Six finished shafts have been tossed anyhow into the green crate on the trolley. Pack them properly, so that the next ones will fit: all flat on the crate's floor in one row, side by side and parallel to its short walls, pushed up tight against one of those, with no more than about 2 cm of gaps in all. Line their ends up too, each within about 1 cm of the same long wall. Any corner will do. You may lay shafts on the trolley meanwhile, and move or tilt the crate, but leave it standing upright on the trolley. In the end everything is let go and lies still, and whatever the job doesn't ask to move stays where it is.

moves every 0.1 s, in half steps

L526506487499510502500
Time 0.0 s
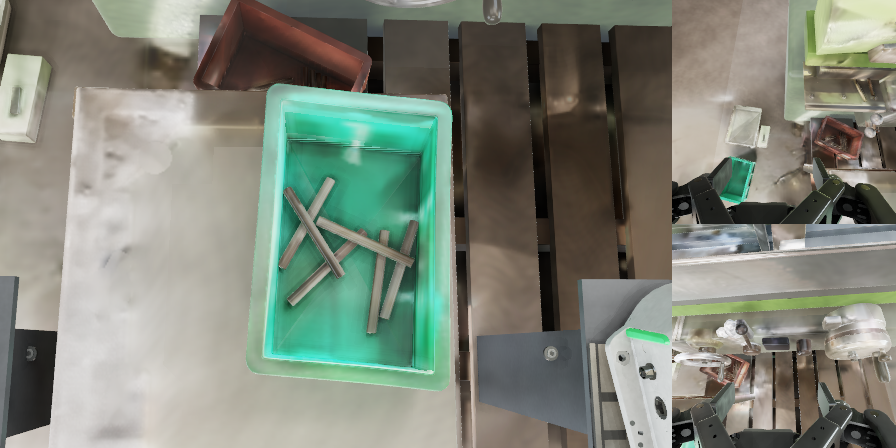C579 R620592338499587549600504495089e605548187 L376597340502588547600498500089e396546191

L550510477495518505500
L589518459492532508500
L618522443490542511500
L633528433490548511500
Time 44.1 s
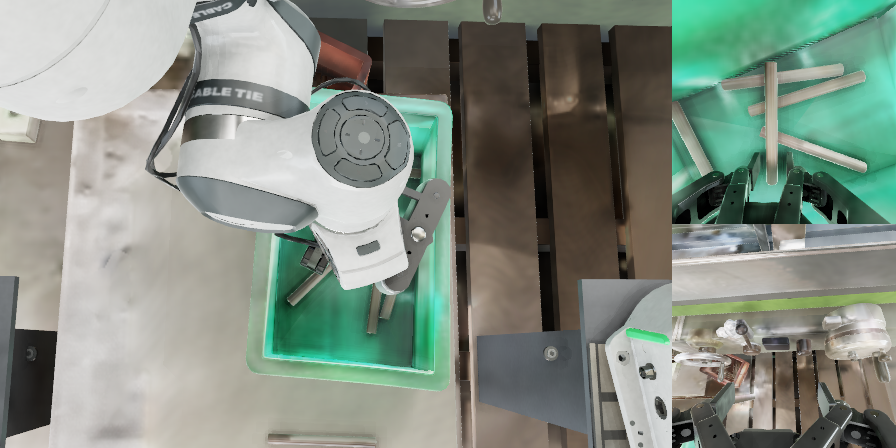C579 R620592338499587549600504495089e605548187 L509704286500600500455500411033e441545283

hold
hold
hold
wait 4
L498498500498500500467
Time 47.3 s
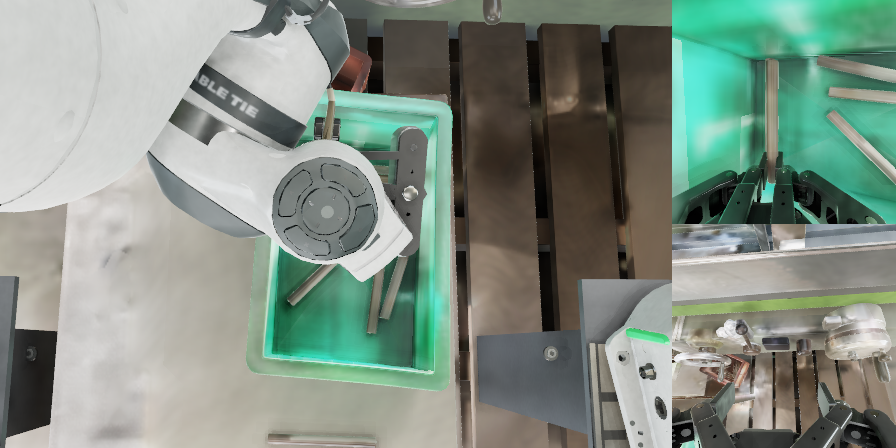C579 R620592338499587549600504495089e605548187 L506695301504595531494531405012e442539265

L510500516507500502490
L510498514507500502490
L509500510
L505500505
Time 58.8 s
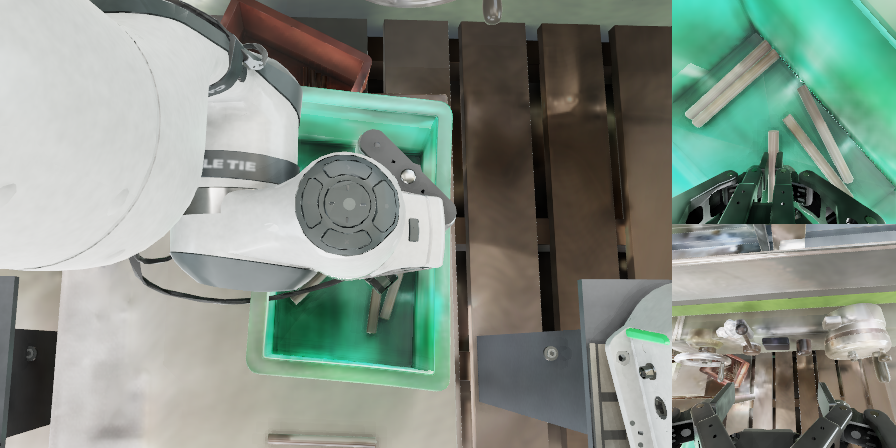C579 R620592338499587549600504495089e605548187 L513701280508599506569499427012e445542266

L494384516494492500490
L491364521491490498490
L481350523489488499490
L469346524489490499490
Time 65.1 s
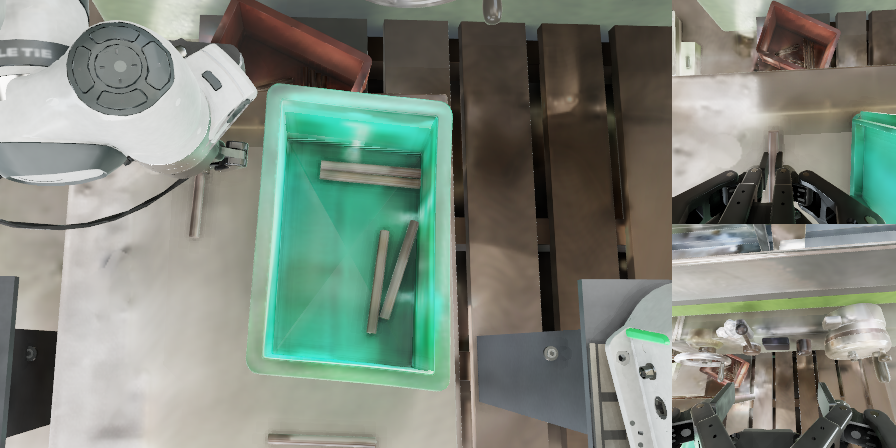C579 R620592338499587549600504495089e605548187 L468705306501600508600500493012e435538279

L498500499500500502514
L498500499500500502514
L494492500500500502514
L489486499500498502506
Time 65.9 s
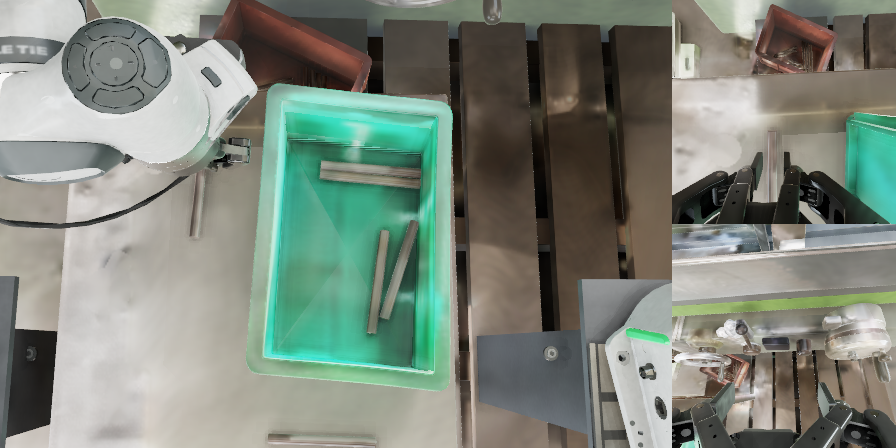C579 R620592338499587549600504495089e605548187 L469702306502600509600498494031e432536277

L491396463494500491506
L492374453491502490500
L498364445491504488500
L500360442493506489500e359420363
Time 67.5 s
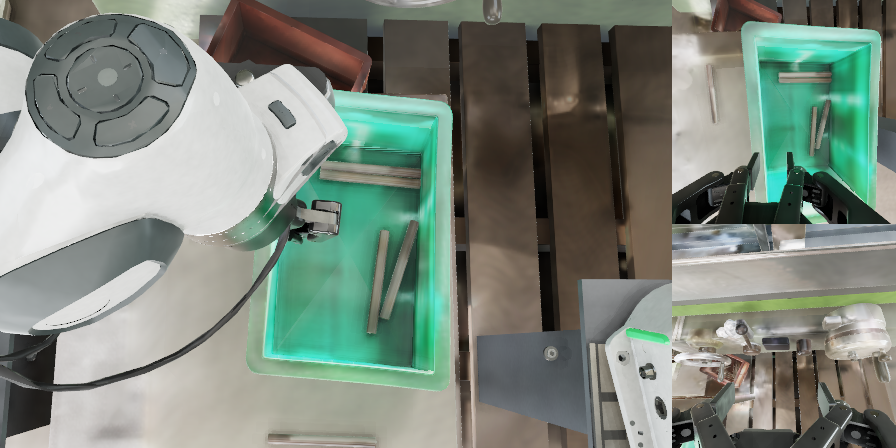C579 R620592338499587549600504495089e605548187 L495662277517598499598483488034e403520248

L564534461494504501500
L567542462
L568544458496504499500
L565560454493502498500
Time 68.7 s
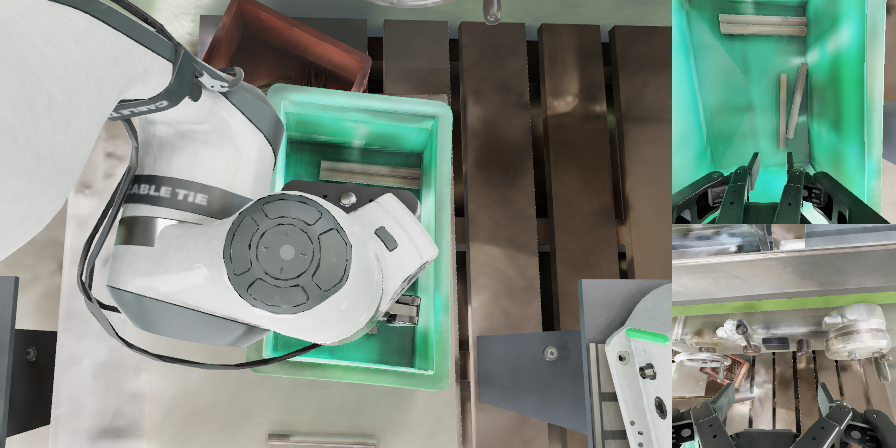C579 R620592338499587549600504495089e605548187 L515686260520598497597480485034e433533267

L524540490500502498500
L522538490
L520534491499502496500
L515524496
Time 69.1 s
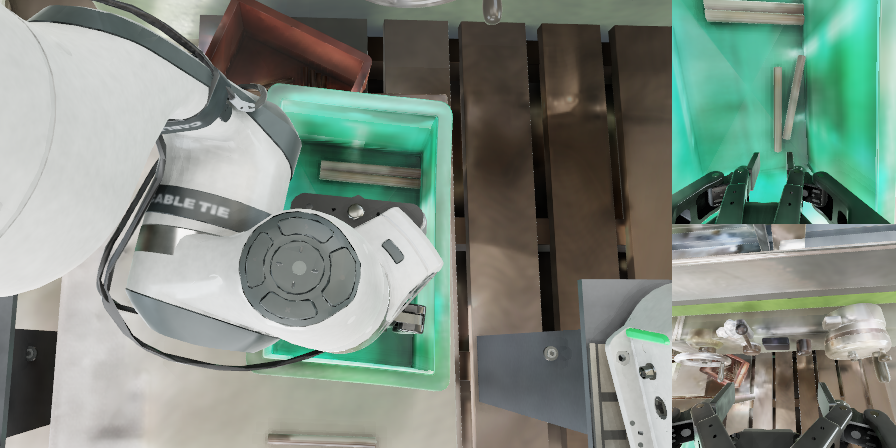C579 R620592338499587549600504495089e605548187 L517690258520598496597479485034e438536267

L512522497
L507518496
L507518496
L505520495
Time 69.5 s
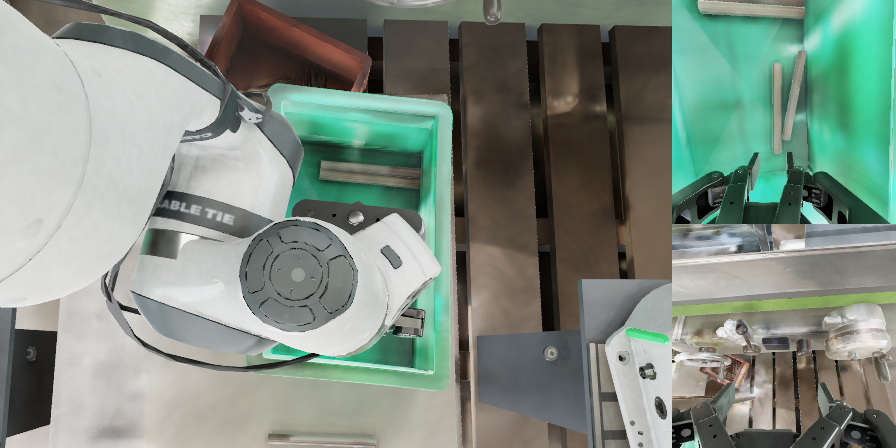C579 R620592338499587549600504495089e605548187 L517693257521598496596478485034e441538266

L505520495
L506514499
L506510500
L507504502
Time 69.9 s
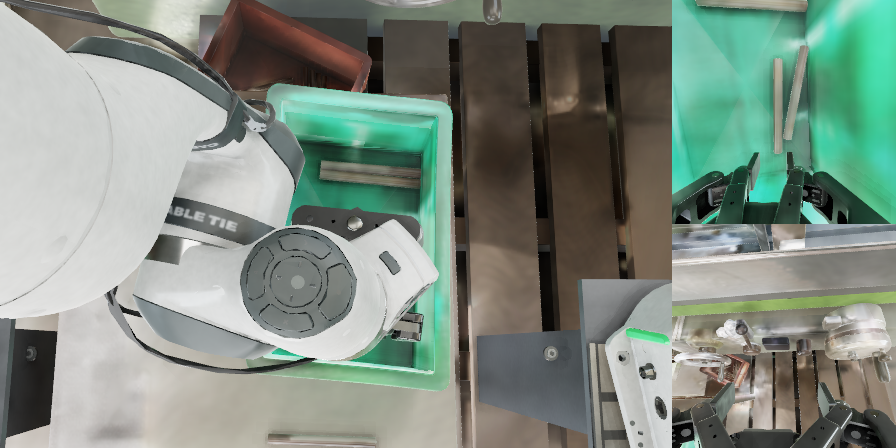C579 R620592338499587549600504495089e605548187 L517695257521598496596478485034e442539265

L507502502
L507502502
L505502503
L504502501
hold
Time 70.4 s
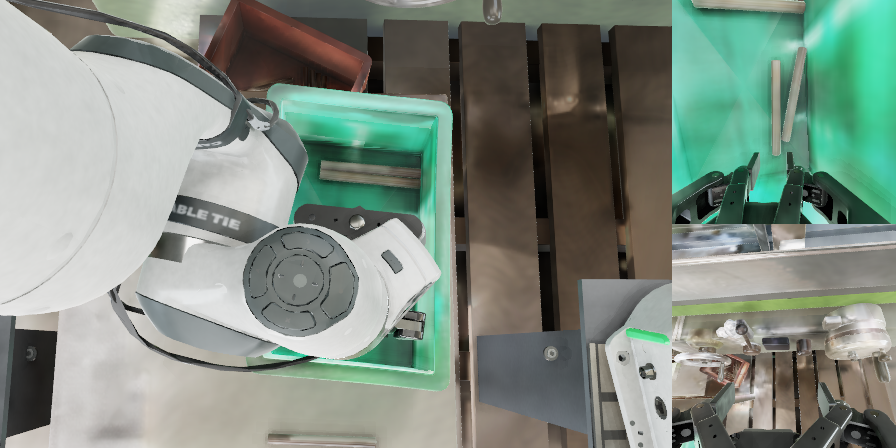C579 R620592338499587549600504495089e605548187 L518695257522598496596478485034e443540266

hold
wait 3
L504514499
L507524496
L509528496
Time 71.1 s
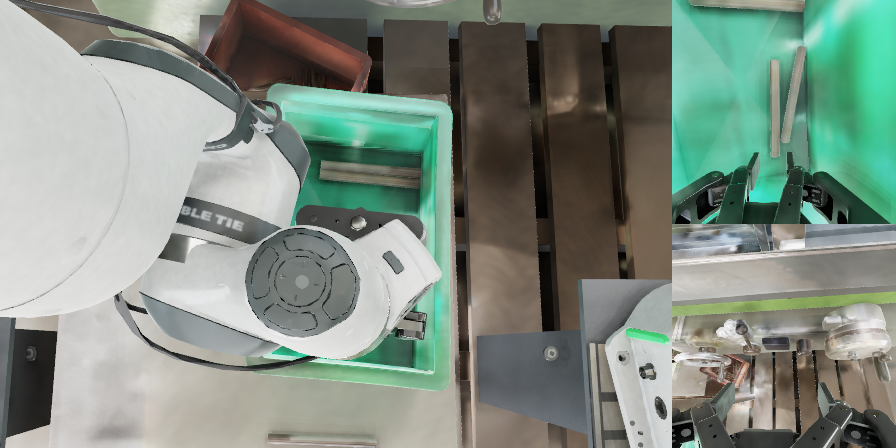C579 R620592338499587549600504495089e605548187 L518697257522598496596478485034e444541265

L511530493
L511528495
L512526497
L508518500
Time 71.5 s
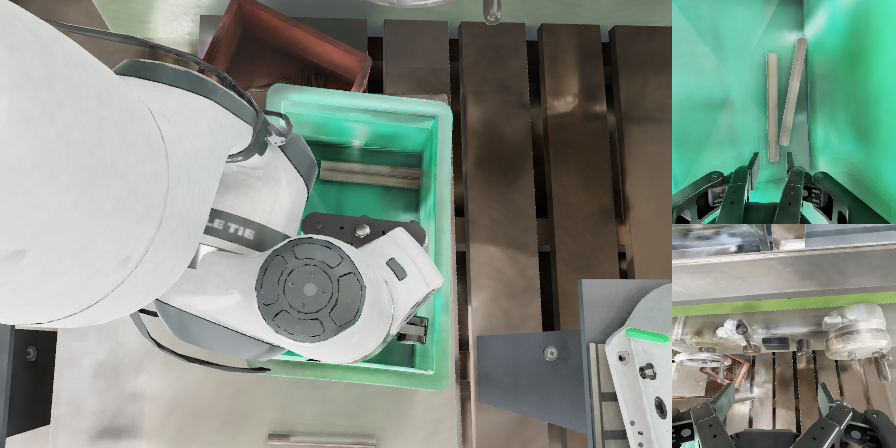C579 R620592338499587549600504495089e605548187 L519700256522598496596478484034e447544264

L508516500
L508516498
L506512499
L500510500
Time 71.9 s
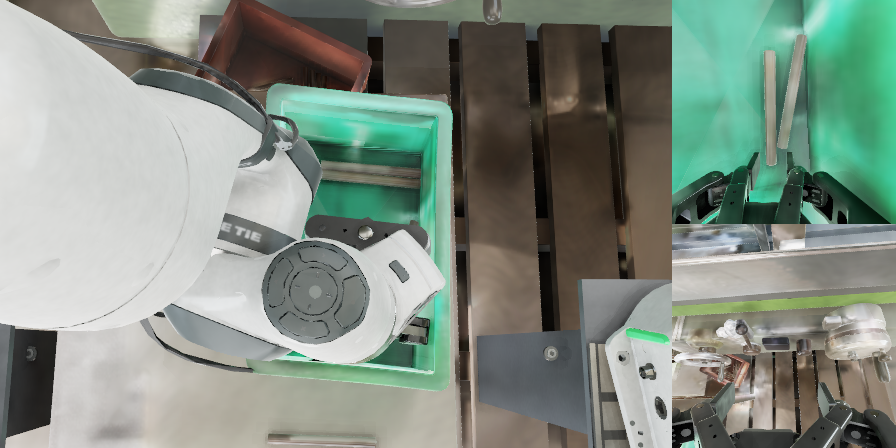C579 R620592338499587549600504495089e605548187 L520703256522598496596478484034e449546264

L497508503
L495506503
L497504503
hold
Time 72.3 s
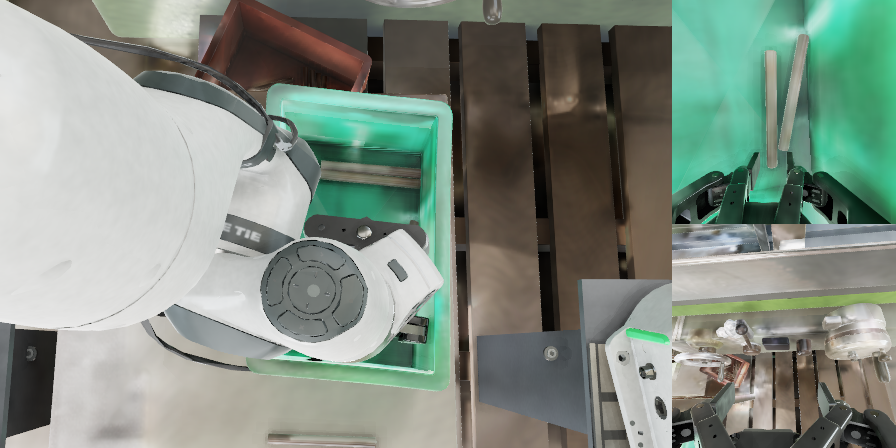C579 R620592338499587549600504495089e605548187 L520704256522598496596478484034e450546264

hold
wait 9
L496502501502498500466
L496502501502498500466
L489492505500498500469
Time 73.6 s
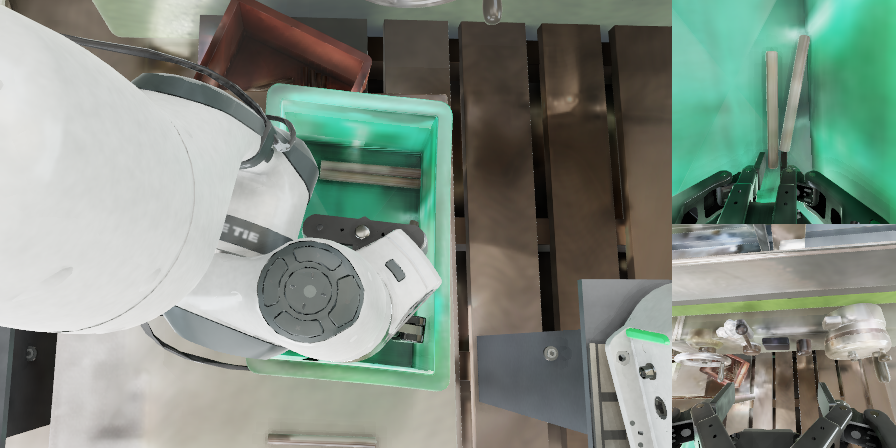C579 R620592338499587549600504495089e605548187 L520704256522597496596478484017e450546264

L485482508500498500478
L485468512500498500488
L483456515500498500488
L481448521501508504488
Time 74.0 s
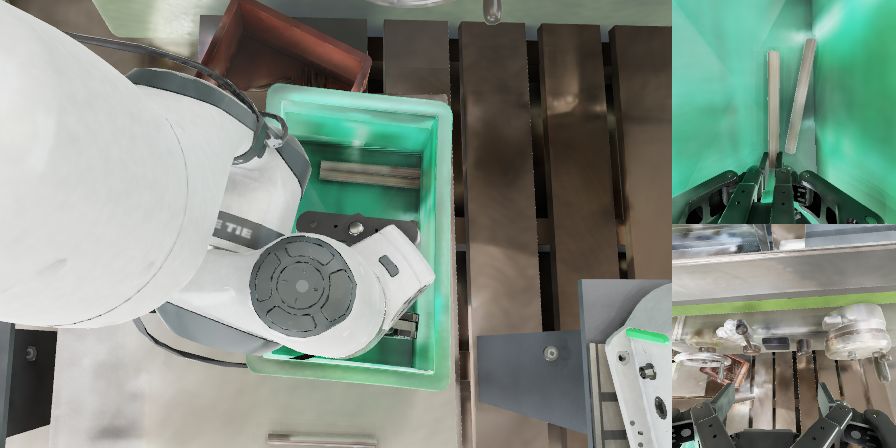C579 R620592338499587549600504495089e605548187 L518704257522598496596478485012e449546264

L481440523501516506490
L477434533505530511490
L474432542508540515490
L469432549508548516490
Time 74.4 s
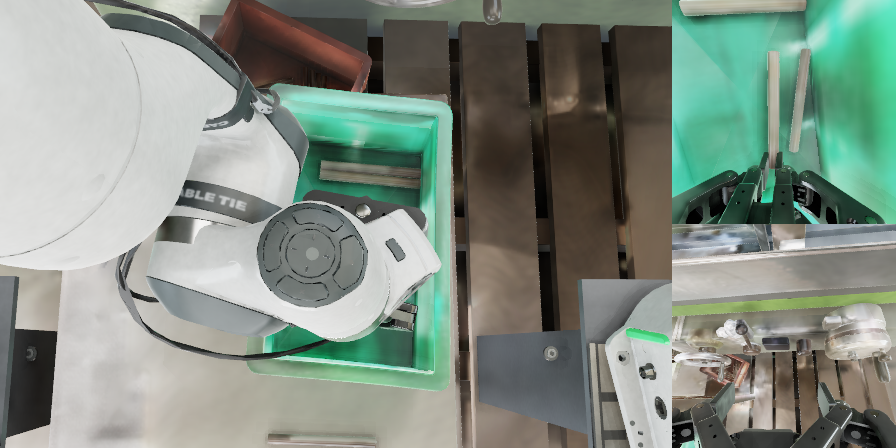C579 R620592338499587549600504495089e605548187 L516699261517598494595482475012e443542271

L470434553511550518490
L470442553511552518490
L474448552511552518490
L481456548513554517490
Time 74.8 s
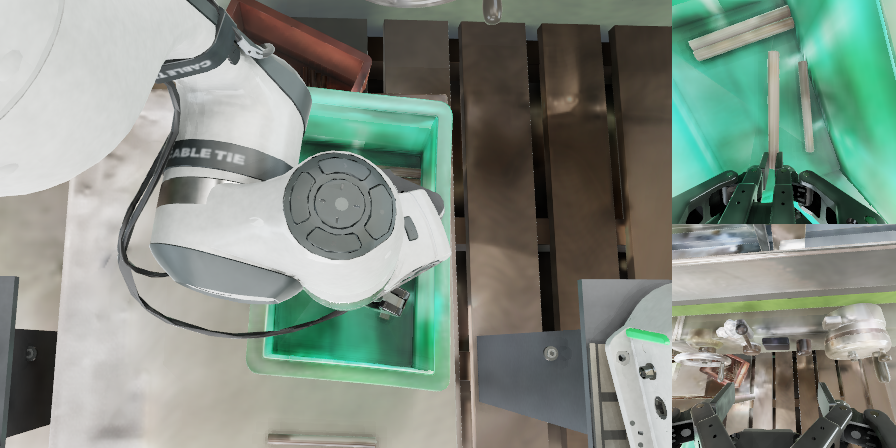C579 R620592338499587549600504495089e605548187 L512694267507600494588491454012e437539277

L485464547513554517490
L488470549515554517490
L488476551515554517490
L487480553515552517490
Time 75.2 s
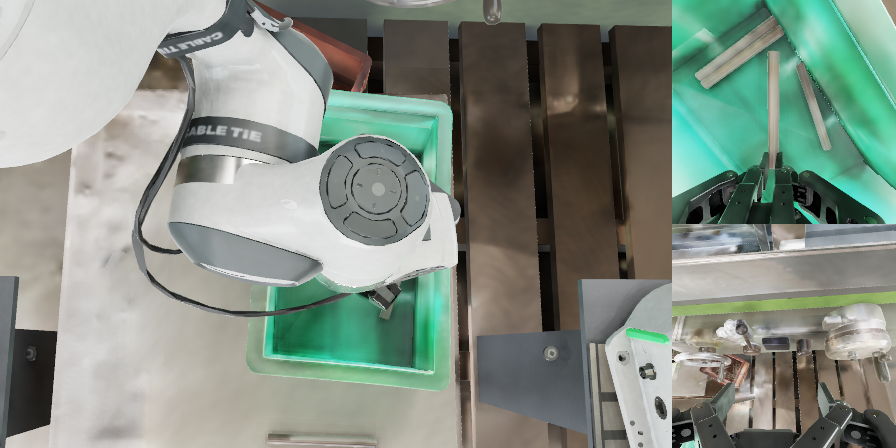C579 R620592338499587549600504495089e605548187 L509693272499600498575500434012e435538278

L485484555517552516490
L483488556516552514490
L482492558516552514490
L481494563518552514490
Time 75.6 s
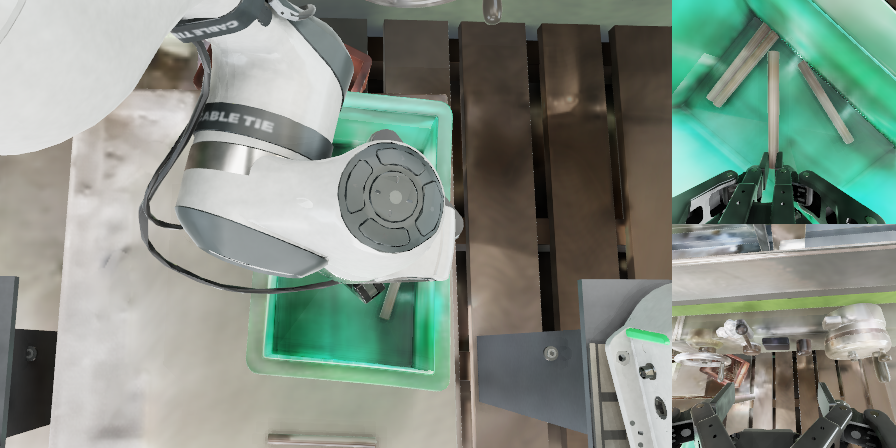C579 R620592338499587549600504495089e605548187 L506693278493600505558509419012e435538279

L481496565519552512490
L484496566521552511490
L487496563521554509490
L491494560521554509490
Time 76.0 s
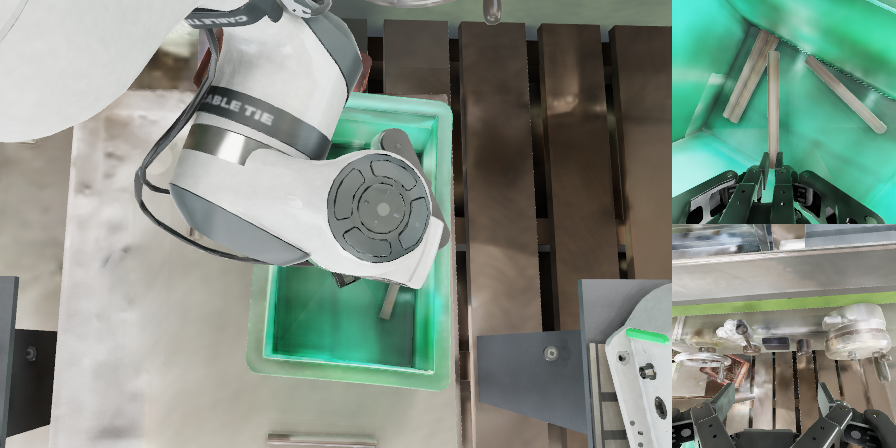C579 R620592338499587549600504495089e605548187 L503695285492599515537517409012e436539279

L495492559522554507490
L500490558522552505490
L505490552521546503490
L507488544517540502490
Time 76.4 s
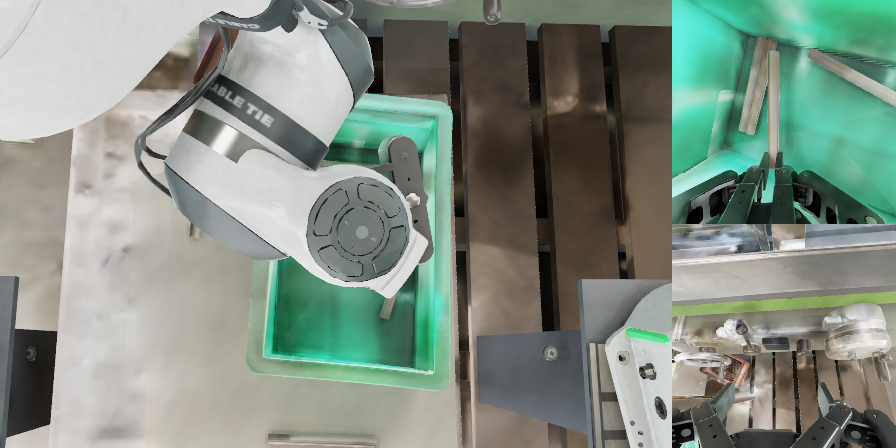C579 R620592338499587549600504495089e605548187 L502696292494596526516526405012e436539279

L509488537515534500490
L512490532512530499490
L512490532510530498490
L513490528508524498490
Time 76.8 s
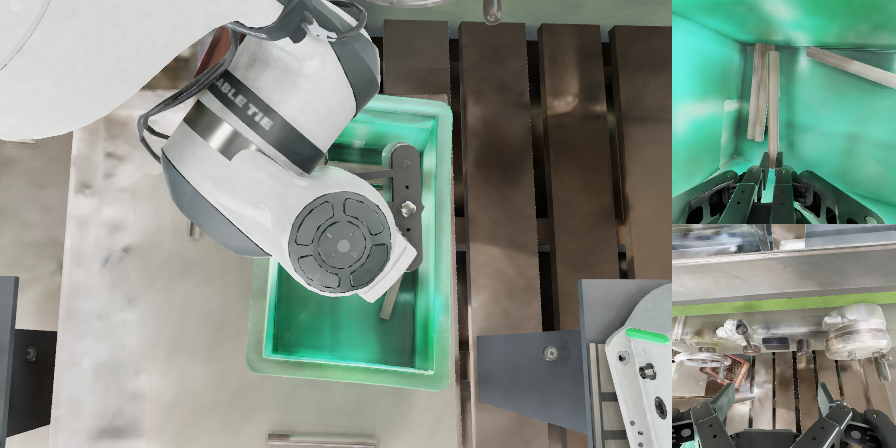C579 R620592338499587549600504495089e605548187 L502697295498595531504531405012e437539278

L511488526508522498490
L509488527508522498490
L510486522508518498490
L509486518506514499490
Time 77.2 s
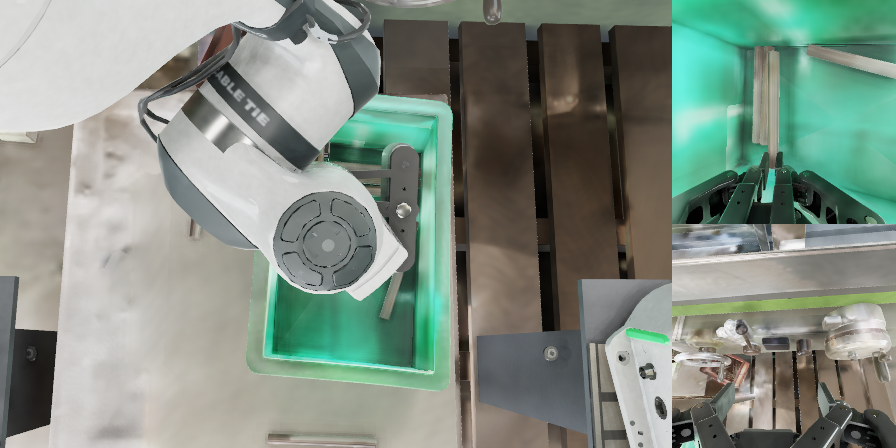C579 R620592338499587549600504495089e605548187 L503697297500595533498533405012e437540278

L508486515504510499490
L507486513504508499490
L507484513504508499490
L507484513504508499490
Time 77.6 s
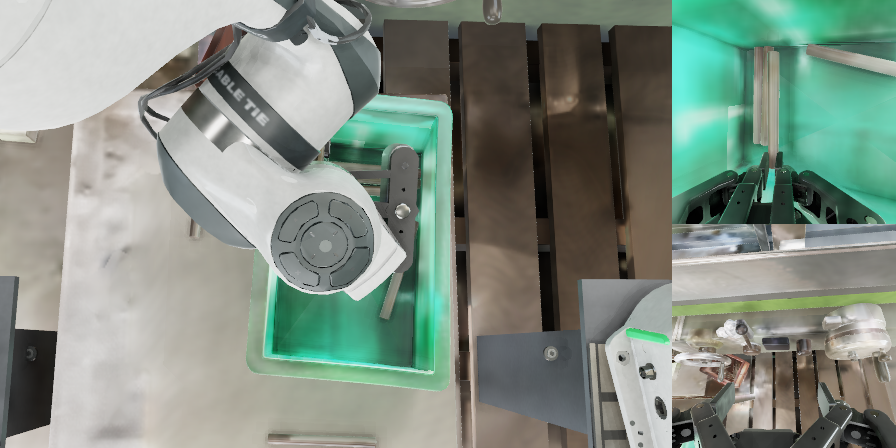C579 R620592338499587549600504495089e605548187 L503697297501594533496533406012e437540278

L507484511504506499490
L507486511
L506486509
L504488507
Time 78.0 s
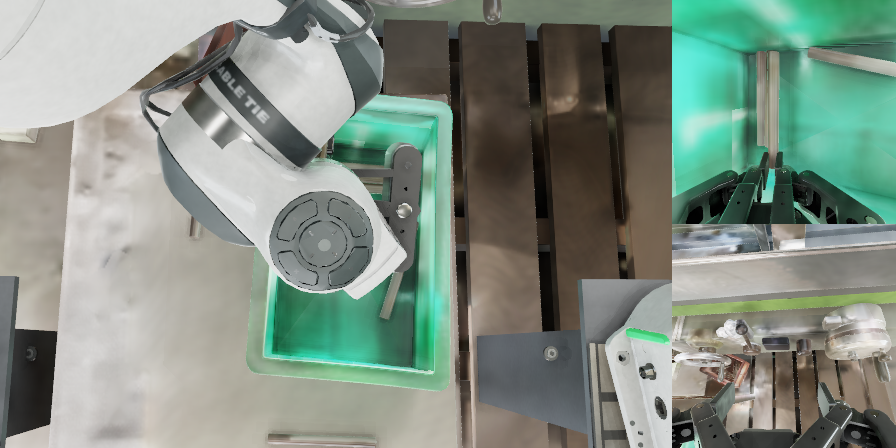C579 R620592338499587549600504495089e605548187 L504696298502594534494534406012e437539278

L501492504
L499496502
L496500501
L494502500
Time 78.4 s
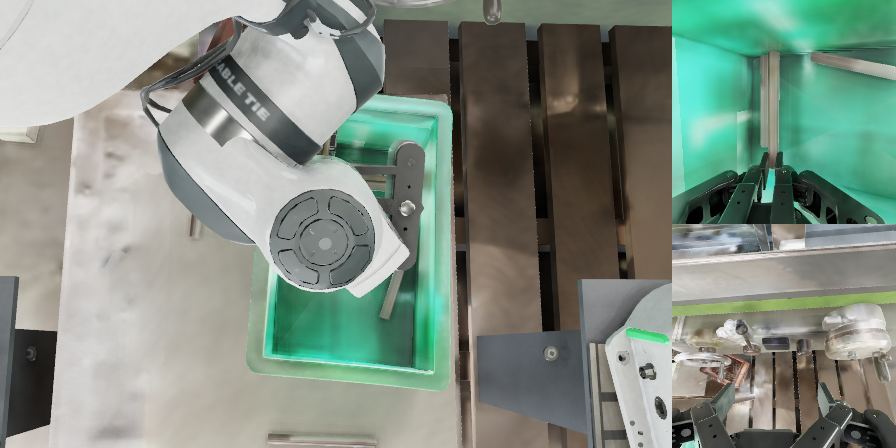C579 R620592338499587549600504495089e605548187 L504695299502594534494534406012e437539278

L494502500
L494502500
L494502500
L496502499
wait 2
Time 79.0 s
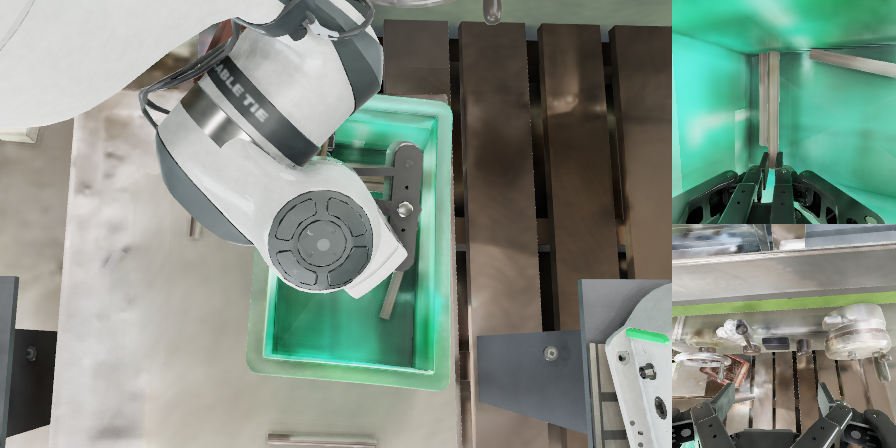C579 R620592338499587549600504495089e605548187 L504695299502594534494534406012e436539278

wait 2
L506510499
L512518497
L517524494
L521528495
L525532494
L528532495
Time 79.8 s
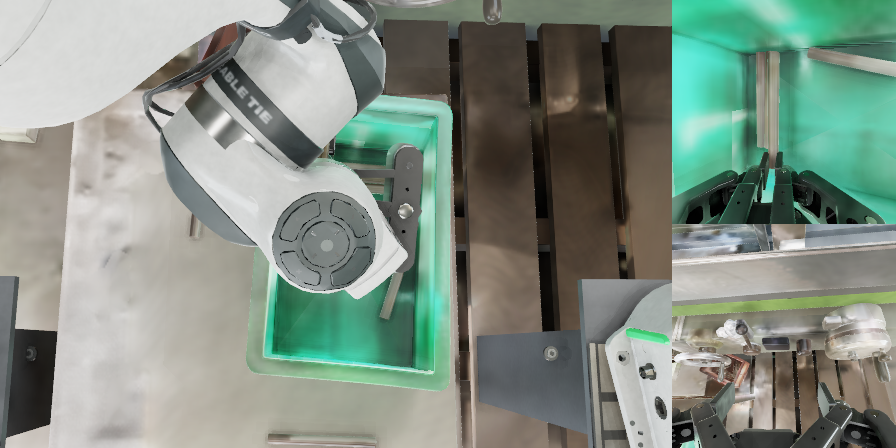C579 R620592338499587549600504495089e605548187 L504697299502594534493534406012e437540278

L526532495
L522532496
L516528498
L513526501
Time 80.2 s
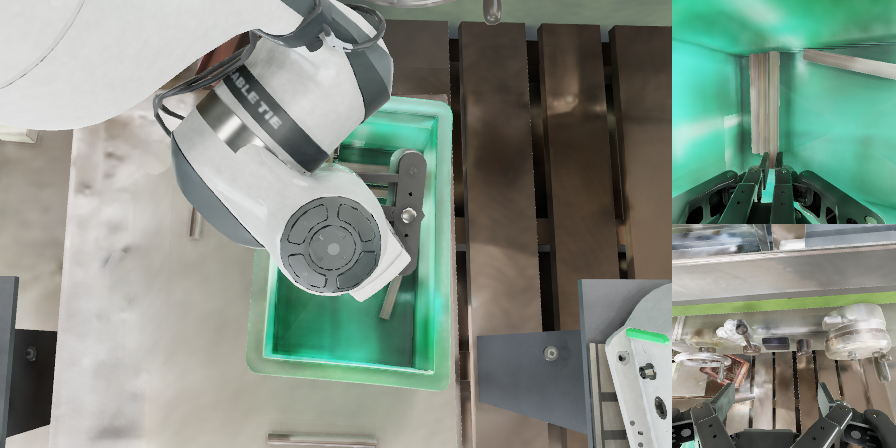C579 R620592338499587549600504495089e605548187 L505699298501594534492534406012e439542279

L513520501
L515516500
L516514498
L516514498
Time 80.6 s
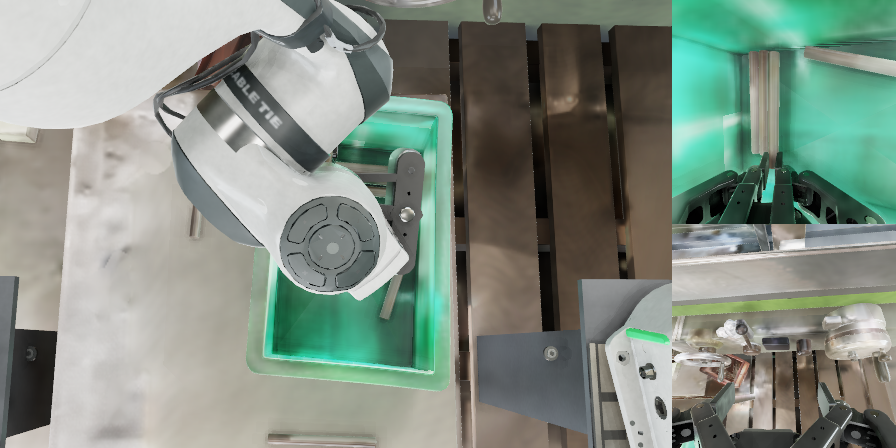C579 R620592338499587549600504495089e605548187 L505700299501594534493534406012e440542280

L515514496
L514512497
L510510498
L504506501
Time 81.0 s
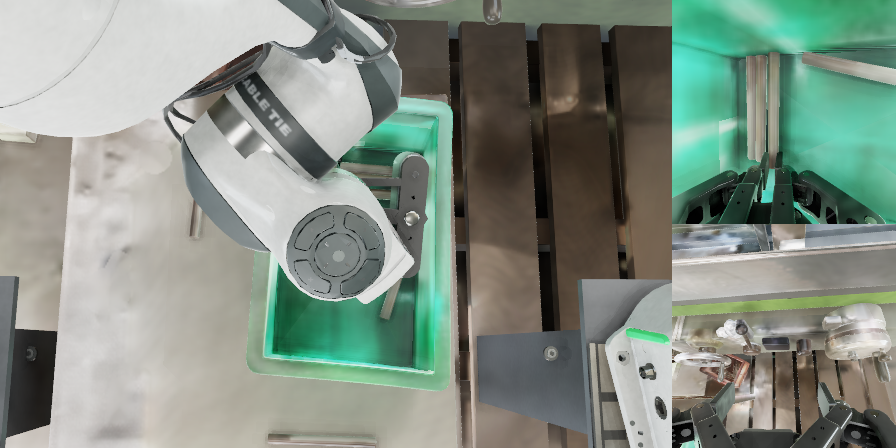C579 R620592338499587549600504495089e605548187 L506702298502594534494534406012e442544280

hold
hold
L502496501
L502496500
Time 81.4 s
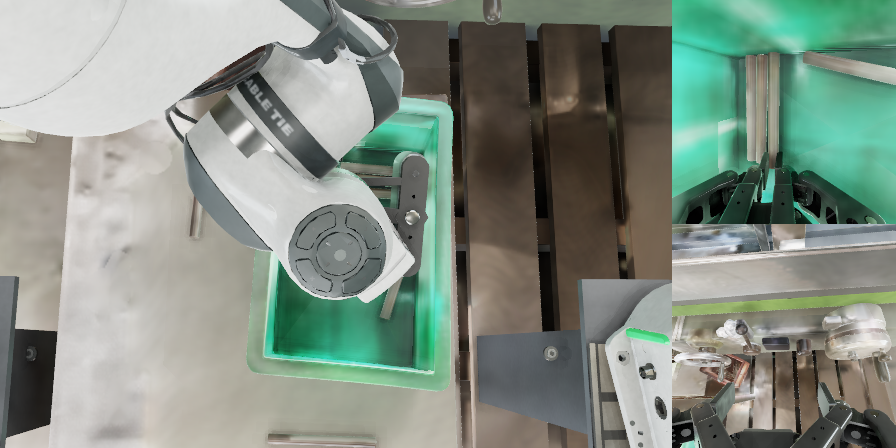C579 R620592338499587549600504495089e605548187 L506702298502594535494535406012e442544280

L502496500
L502496500
L502496500
L502496500
L502496500
L500496500
L498496500500500498514
L496496499500500498508
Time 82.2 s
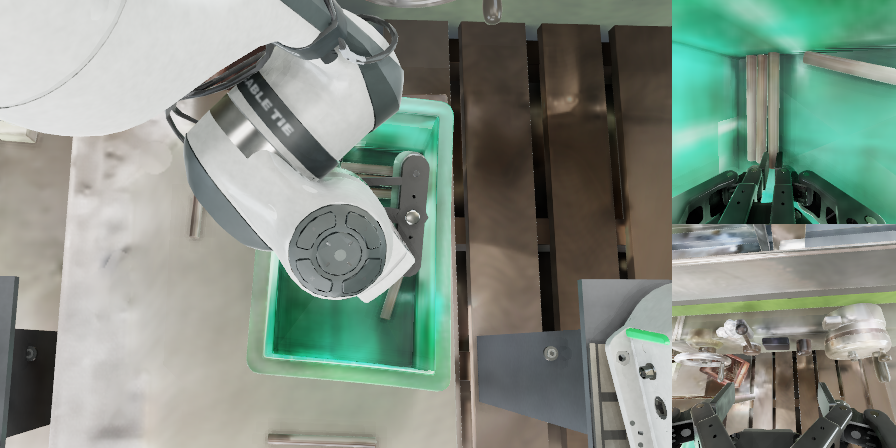C579 R620592338499587549600504495089e605548187 L507702298502594535494535406016e442544280

L492484500500500498508
L485476500
L489470482494504500500
L493470465487508499500
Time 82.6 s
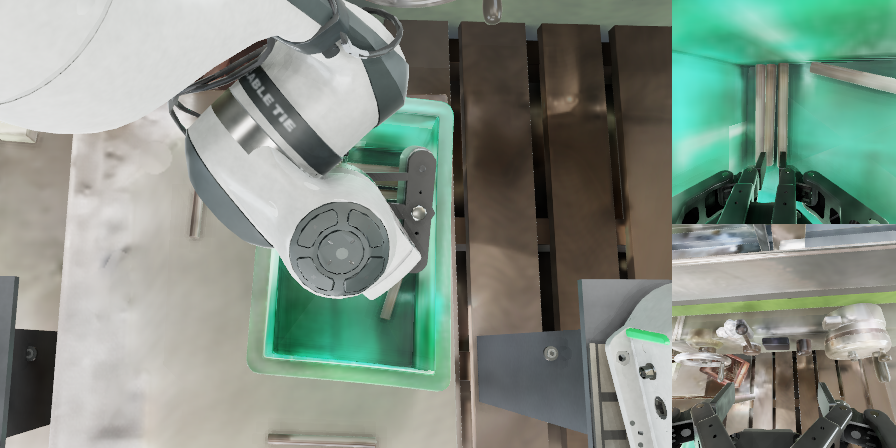C579 R620592338499587549600504495089e605548187 L508700299504593536494536407019e441543279

L501468440479514499500
L507470424473518499500
L514476416471520499480
L517482415471520499480
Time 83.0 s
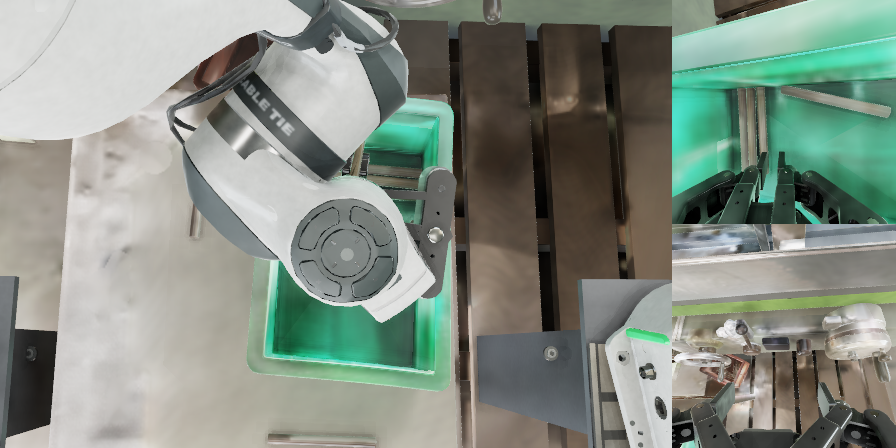C579 R620592338499587549600504495089e605548187 L514695289509596526487527405012e438541279

L521490412469522500483
L527498411468522498493
L514504434475516500500
L513514439475514500500
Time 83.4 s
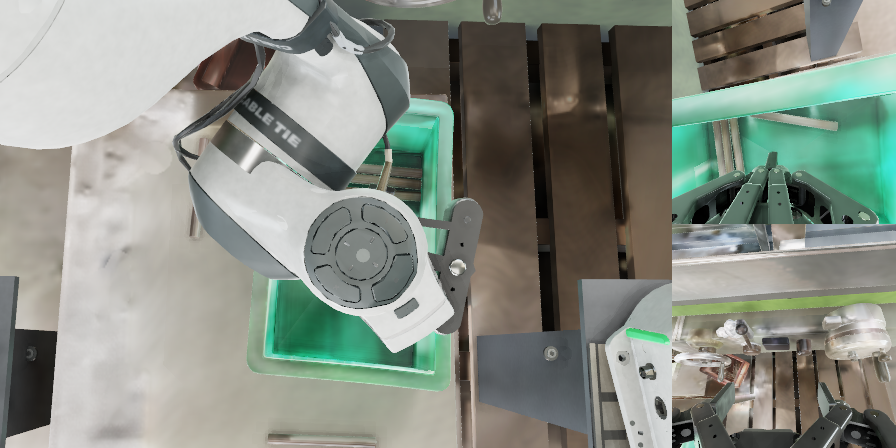C579 R620592338499587549600504495089e605548187 L519692279513598515479518404000e438541280

L514520443475514500500
L518522442475514500500
L514520457479510499500
L515520461482508501500
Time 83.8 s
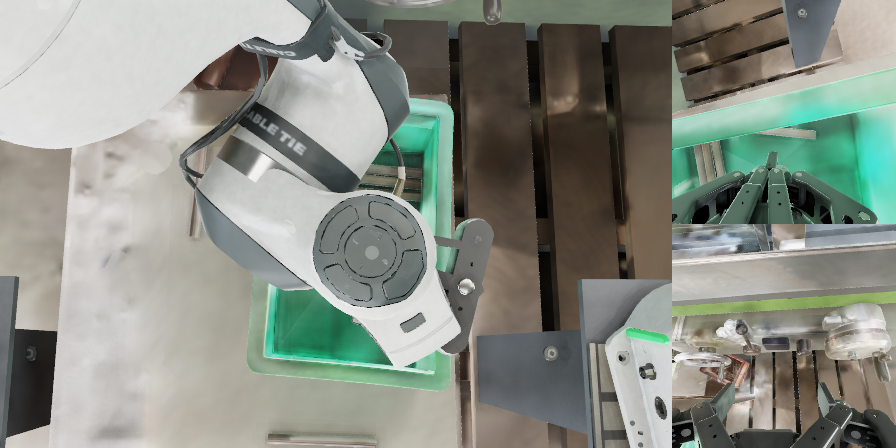C579 R620592338499587549600504495089e605548187 L522693273514599508474512404000e438542282

L513520464482508501500
L511518464482508501500
L510518466484506500500
L509516469484506500500
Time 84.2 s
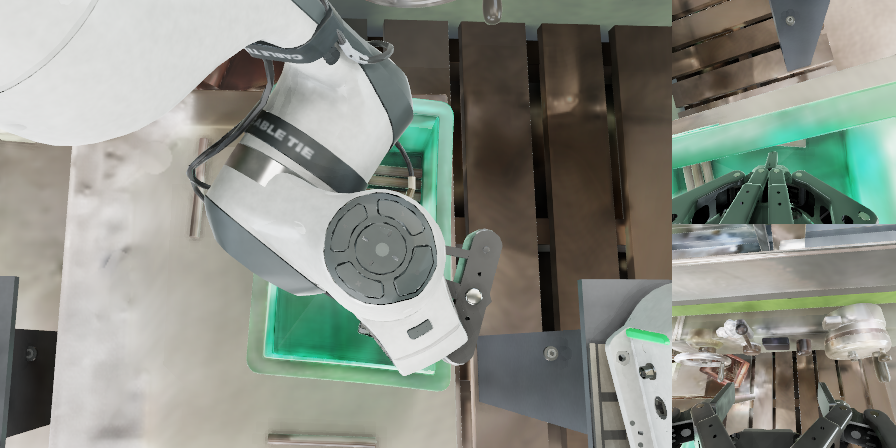C579 R620592338499587549600504495089e605548187 L524694269515599503471508405000e439544284

L506516476485504500500
L504514474485504500500
L502514475485506500500
L501514473486506502500
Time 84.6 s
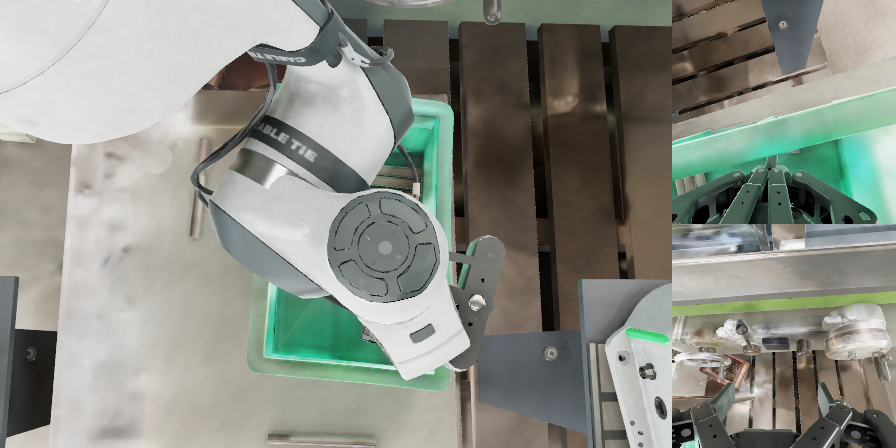C579 R620592338499587549600504495089e605548187 L525694267515599501469505405000e440545285

L500514477488504501500
L500512484488502501500
L499512488490502501500
L497510488490502501500
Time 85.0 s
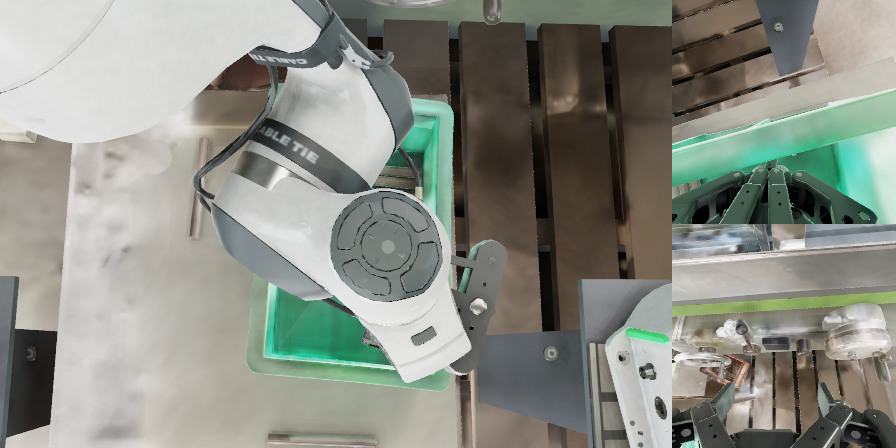C579 R620592338499587549600504495089e605548187 L525695265515599499468504405000e440546286

L497510488490502501500
L497510488490502501500
L496510491492502502500
L497508495
